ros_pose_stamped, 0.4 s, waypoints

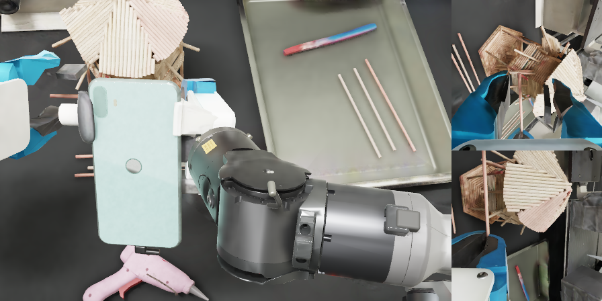R 298 -38 183, 74 4 -67, 67 -9 74, 3. L 321 103 194, 64 -40 -66, 69 -9 72, 28. Camera 5 32 697, 39 -18 -90, -19 -98 11
right_pose: {position: {x: 0.2976, y: -0.0383, z: 0.1833}, orientation: {x: 0.670, y: 0.621, z: 0.313, w: 0.259}}
right_gripper: {position: 0.0029}
left_pose: {position: {x: 0.3208, y: 0.1031, z: 0.1935}, orientation: {x: 0.724, y: 0.552, z: 0.144, w: 0.387}}
left_gripper: {position: 0.0278}

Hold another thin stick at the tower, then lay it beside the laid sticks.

right_pose: {position: {x: 0.2981, y: -0.0382, z: 0.1841}, orientation: {x: 0.670, y: 0.620, z: 0.315, w: 0.260}}
right_gripper: {position: 0.0005}
left_pose: {position: {x: 0.3281, y: 0.1001, z: 0.1829}, orientation: {x: 0.724, y: 0.553, z: 0.144, w: 0.387}}
left_gripper: {position: 0.0241}
